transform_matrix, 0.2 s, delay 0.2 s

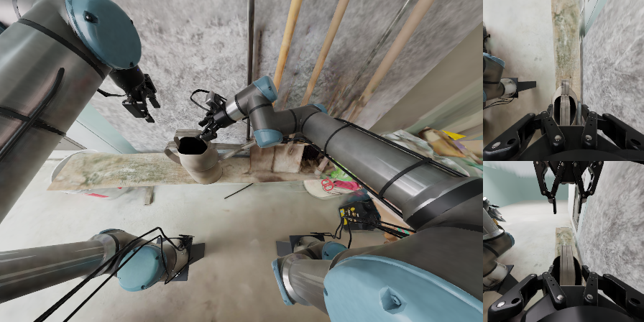R 457 164 407, 3 79 -61, 100 -4 0, 65. L 463 303 496, 0 0 -100, 100 -2 0, 66. Camera 77 5 851, 48 -1 -88, -2 -100 1
right matrix: 0.025 0.999 0.027 0.457 0.612 -0.037 0.790 0.164 0.790 -0.003 -0.613 0.407; gripper: 0.065
left matrix: 0.019 1.000 -0.001 0.463 1.000 -0.019 0.001 0.303 0.001 -0.001 -1.000 0.496; gripper: 0.066

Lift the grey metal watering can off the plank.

right matrix: 0.019 0.999 0.026 0.459 0.612 -0.032 0.790 0.193 0.791 0.001 -0.612 0.385; gripper: 0.062
left gripper: 0.065
